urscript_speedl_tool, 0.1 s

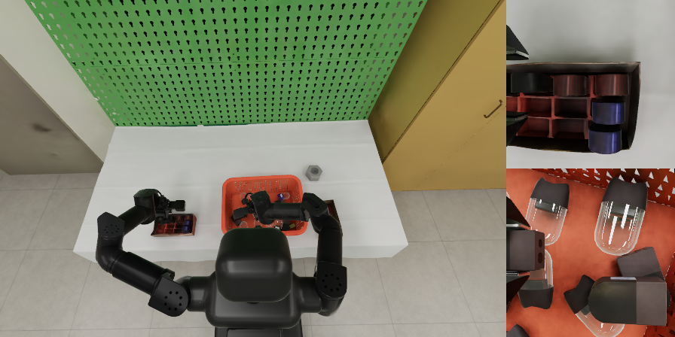R 1 1358 531, 3 100 8, -34 -6 94, 36. L -486 1305 507, 0 100 0, 1 0 -100, 53. Camera 1403, -2 85 53, 100 2 0

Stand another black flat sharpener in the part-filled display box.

speedl(in_tool([0.000, 0.000, 0.000, 0.00, 0.00, 0.00]), a=5) # right
rq_move(255) # right
speedl(in_tool([0.000, 0.000, 0.000, 0.00, 0.00, 0.00]), a=5) # left
rq_move(122) # left
